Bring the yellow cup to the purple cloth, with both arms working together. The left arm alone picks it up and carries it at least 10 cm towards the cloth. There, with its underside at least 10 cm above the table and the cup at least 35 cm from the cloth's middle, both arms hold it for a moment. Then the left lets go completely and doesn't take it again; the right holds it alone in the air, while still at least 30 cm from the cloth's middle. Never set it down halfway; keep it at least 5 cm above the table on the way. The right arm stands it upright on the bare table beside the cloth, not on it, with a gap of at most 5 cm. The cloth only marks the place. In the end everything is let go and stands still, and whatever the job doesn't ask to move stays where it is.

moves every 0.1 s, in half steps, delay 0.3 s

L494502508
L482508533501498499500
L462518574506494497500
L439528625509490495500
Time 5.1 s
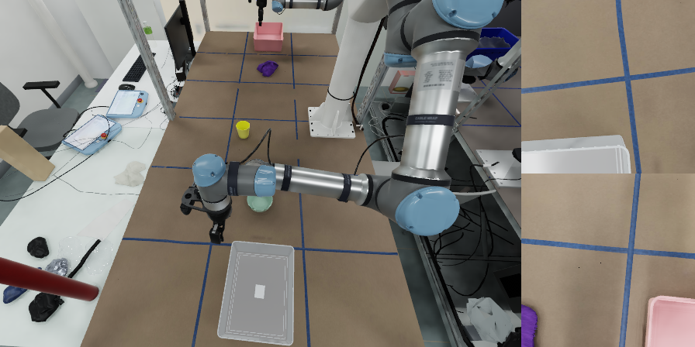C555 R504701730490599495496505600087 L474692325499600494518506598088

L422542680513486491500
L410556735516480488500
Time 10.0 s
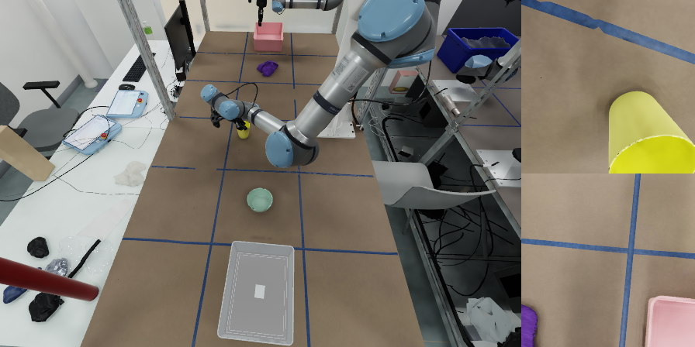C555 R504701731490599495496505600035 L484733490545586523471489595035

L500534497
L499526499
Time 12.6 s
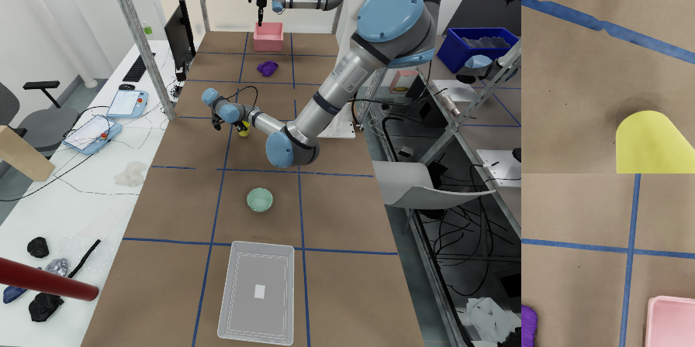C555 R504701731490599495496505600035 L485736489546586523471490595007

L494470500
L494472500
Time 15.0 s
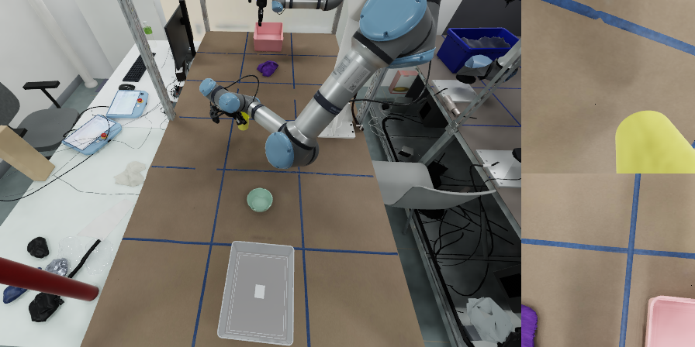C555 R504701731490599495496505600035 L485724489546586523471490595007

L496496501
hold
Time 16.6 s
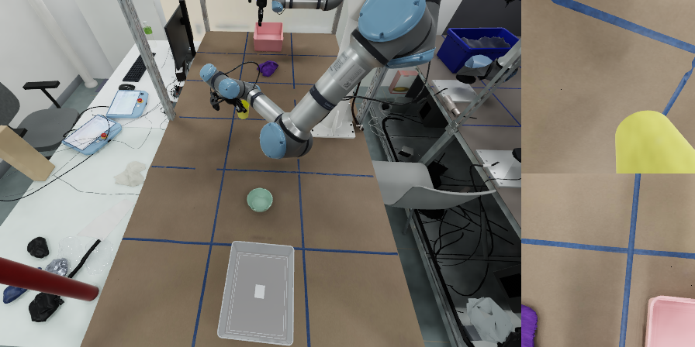C555 R504701731490599495496505600035 L485715507545586523471489595007

L541410631
L530440587
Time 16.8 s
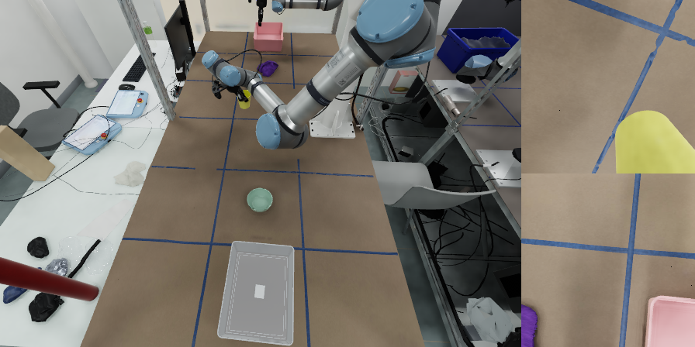C555 R504701731490599495496505600035 L487707519545586523471489595007

L518468549
L511484523
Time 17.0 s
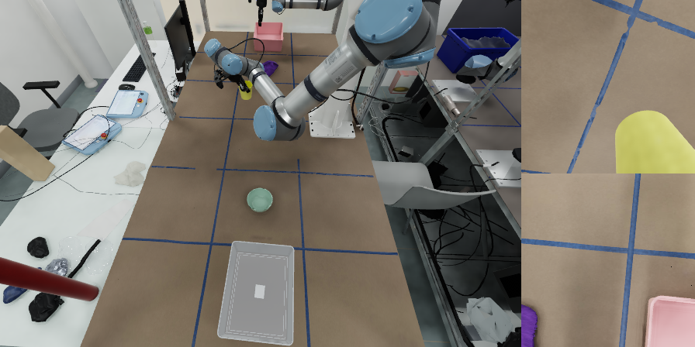C555 R504701731490599495496505600035 L490700530545586523471489595007

L507494510
hold
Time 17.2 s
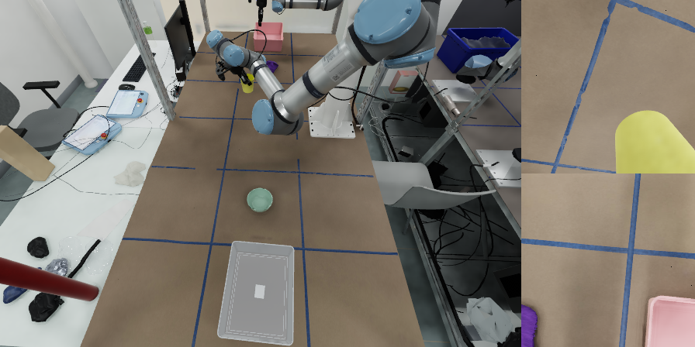C555 R504701731490599495496505600035 L492696536545586523471489595007

L500506494
L497508491
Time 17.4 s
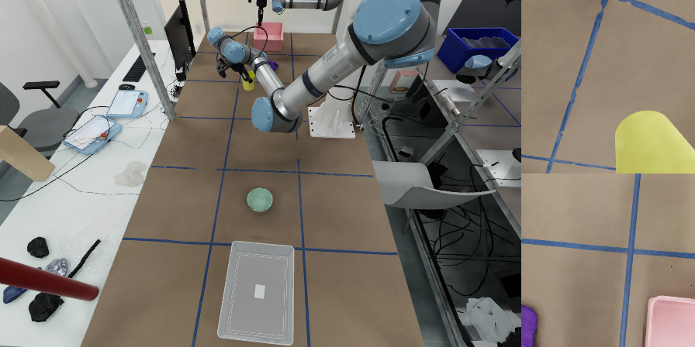C555 R504701731490599495496505600035 L493694539545586523471490595007

L497506491
L497506491
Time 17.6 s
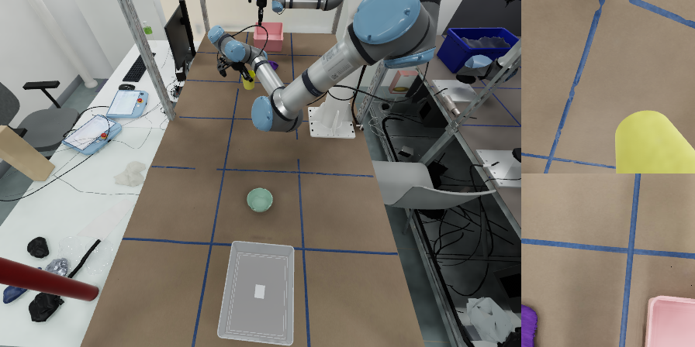C555 R504701731490599495496505600035 L493693540545586523471490595007

L496504493
L496502496
hold
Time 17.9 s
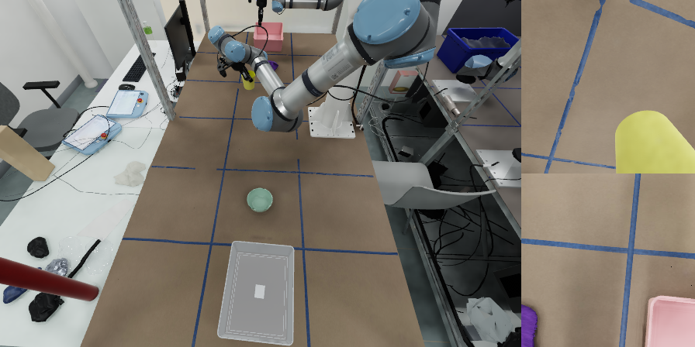C555 R504701731490599495496505600035 L493694539545586523471490595007

hold
hold
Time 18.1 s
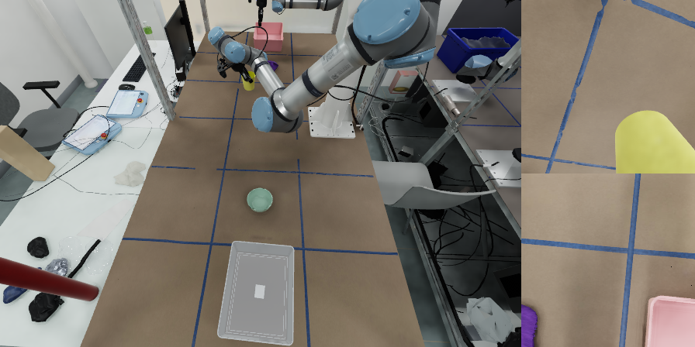C555 R504701731490599495496505600035 L493694539545586523471490595007

hold
hold
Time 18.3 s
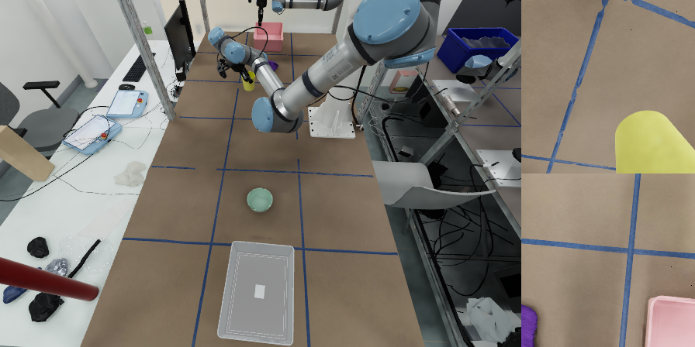C555 R504701731490599495496505600035 L493695539545586523472490595007

hold
hold
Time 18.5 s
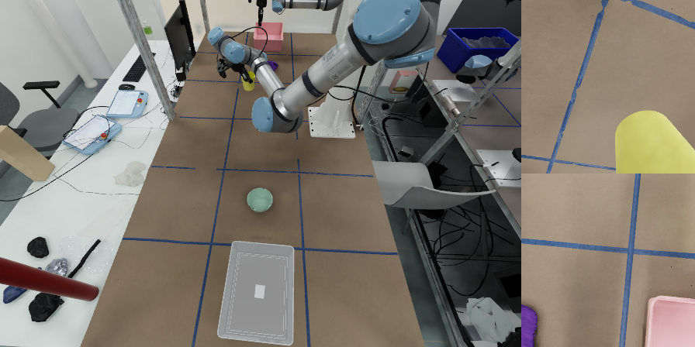C555 R504701731490599495496505600035 L493694539545586523472490595007

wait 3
R489498488503498500500
R461496452507496502500
R419492393514490503500
R374488316521484505500
R391490334518486505500
R369488261521482511500
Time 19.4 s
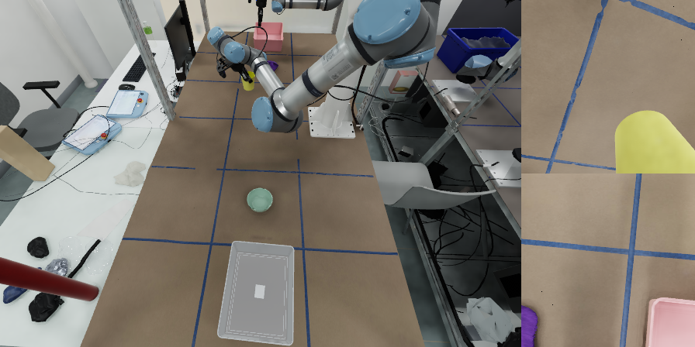C555 R503701729490599496496504600035 L493694539545586523471490595007

R404492310515486510500
R393490228515482516500
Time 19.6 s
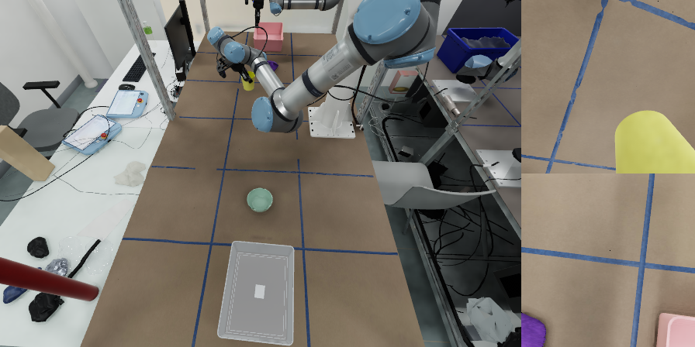C555 R496701720489599500493500600035 L493694539545586523471490595007

R421492281511486514500
R418486188508482520500
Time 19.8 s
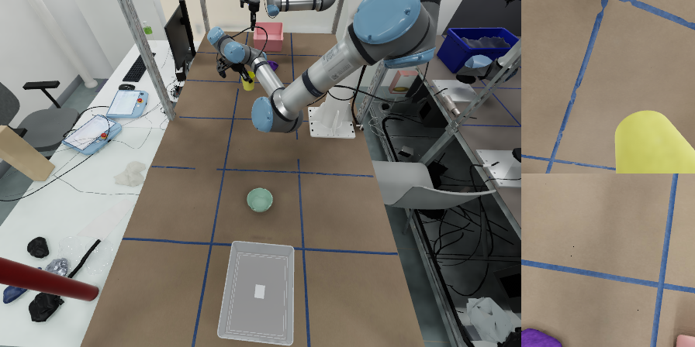C555 R489700708488599503490495599035 L493694539545586523471490595007

R443488252505486517500
R454480156499482525500
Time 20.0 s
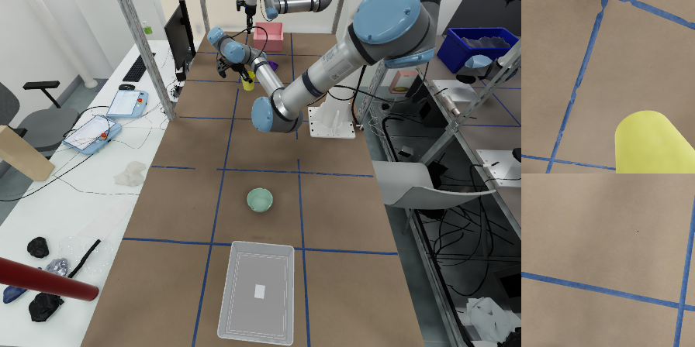C555 R483700694485599506486492599035 L493694539545586523471490595007

R473484229497486520500
R485486294497490514500
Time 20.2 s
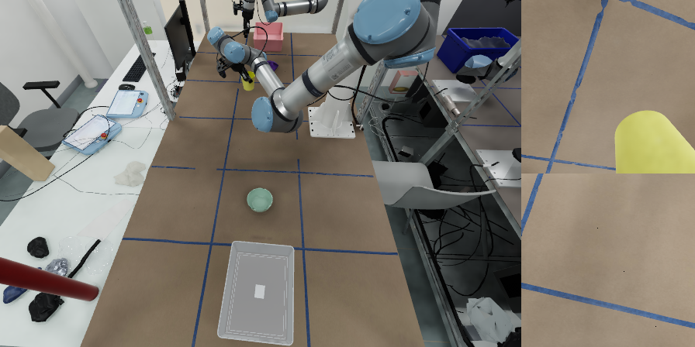C555 R478699679481598508483489598035 L493694539545586523471490595007

R506476223489488521500
R510480282491490517500
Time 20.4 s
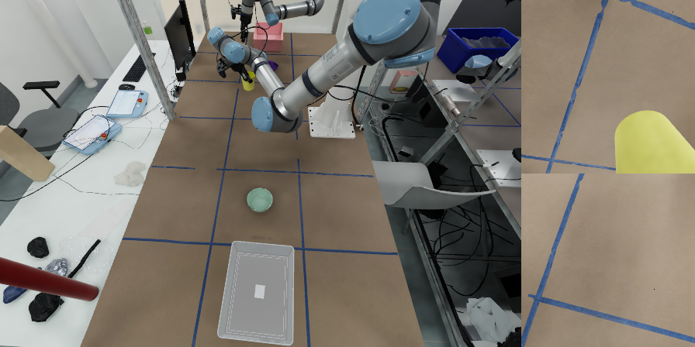C555 R474698661476597508481488597035 L493694539545586523471490595007

R537462186481488523500
R535466248484490518500
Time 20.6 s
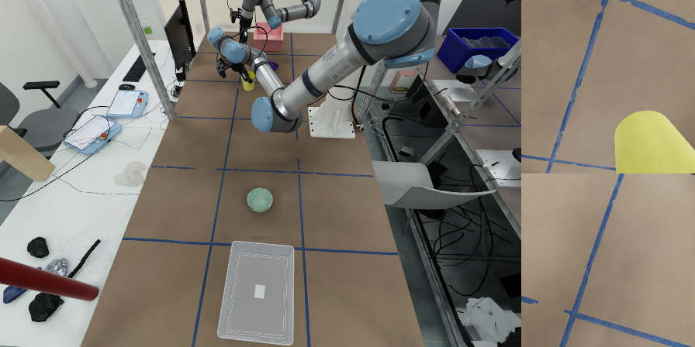C555 R473697646473596506479488597035 L493694539545586523471490595007

R567448185474490522500
R559456259480492516500
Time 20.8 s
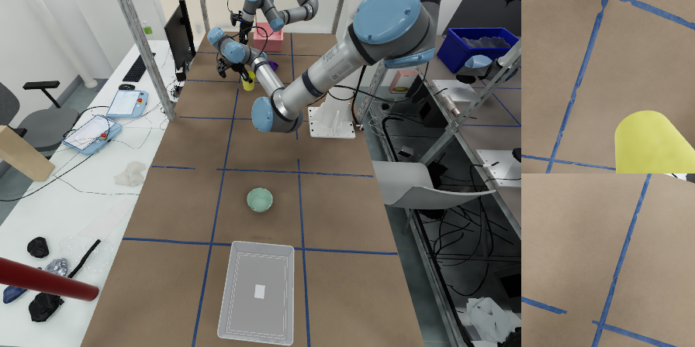C555 R473696631469595504477489597035 L493694539545586523471490595007

R585438223470494517500
R570450294476496512500
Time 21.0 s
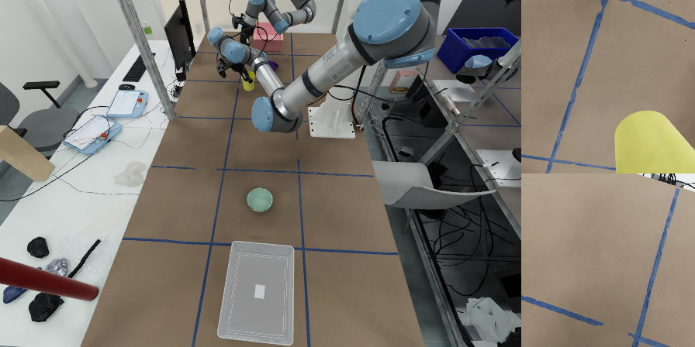C555 R475694614465594499475491596035 L493694539545586523471490595007

R589438276470496512500
R594436291469496510500
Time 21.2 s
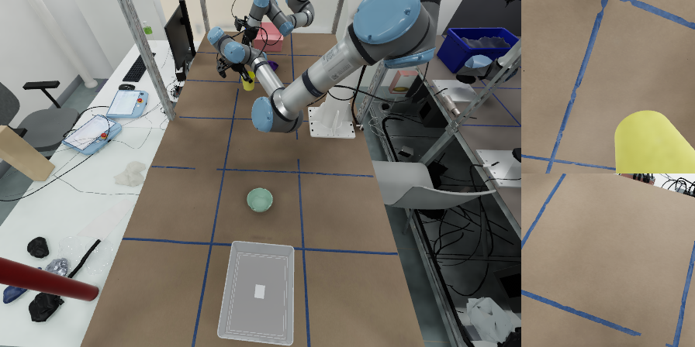C555 R479691598461592494473495596035 L493694539545586523471490595007

R585442322473498509500
R564456372480498505500
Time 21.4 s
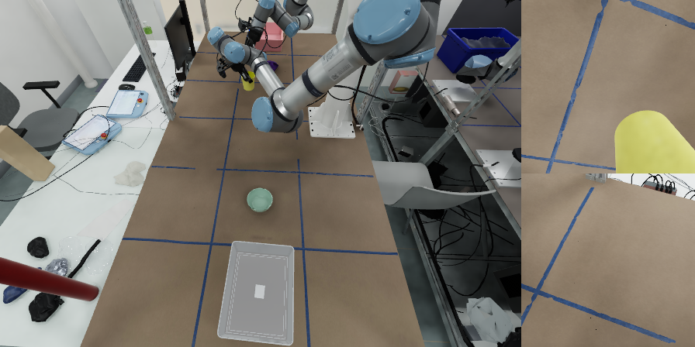C555 R484688583458590489473499596035 L493694539545586523471490595007

R539470422487500504500
R523482460493500501500
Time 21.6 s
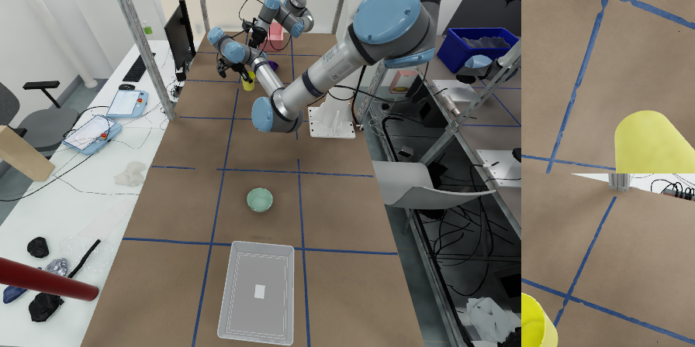C555 R489684571456588483472504596035 L493694539545586523471490595007

R512490481
R507496490
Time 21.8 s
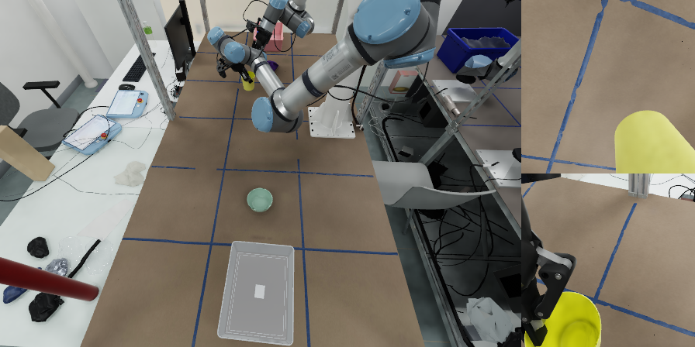C555 R493681562455587479471509595035 L493694539545586523471490595007

R503498494
hold
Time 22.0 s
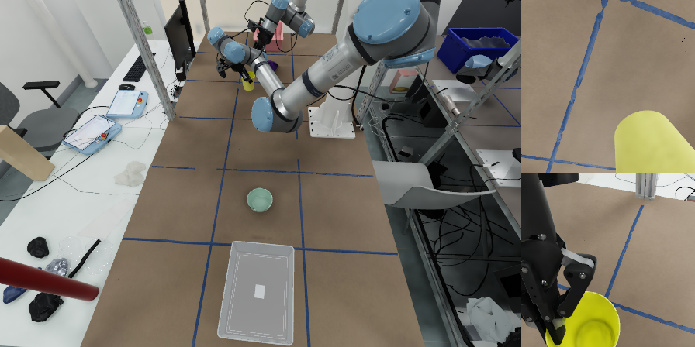C555 R495680559455586477471510595035 L493694539545586523471490595007

hold
hold
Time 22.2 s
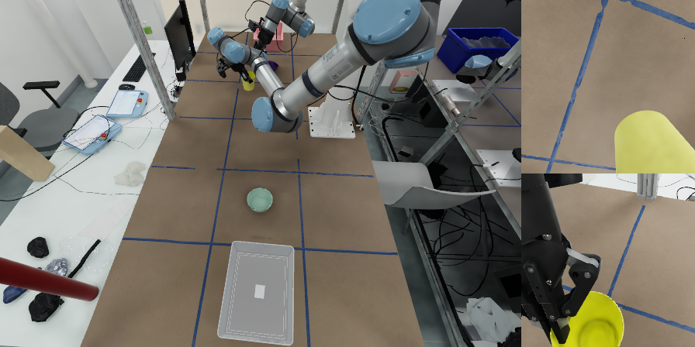C555 R495680559455586477471511595035 L493694539545586523471490595007

hold
hold
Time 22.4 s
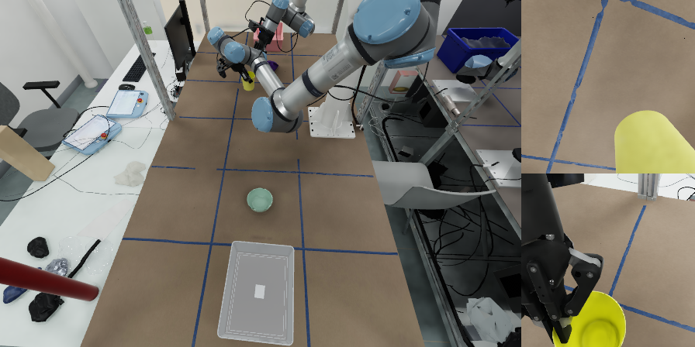C555 R496680558455586477471511595035 L493694539545586523471490595007

R490508498
R482516495
R475524491
R469528491
R468530489
